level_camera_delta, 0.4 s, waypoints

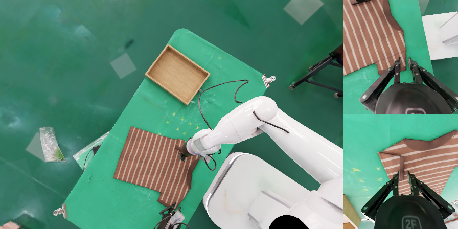R 60 1217 -59, -15 98 -13, -42 -18 -89, 27. L 27 1221 -341, 33 87 37, 75 0 -67, 26. Camera 1244, 0 99 11, 100 0 0

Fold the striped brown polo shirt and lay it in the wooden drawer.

R503502500501500500473 L499502502501500500474
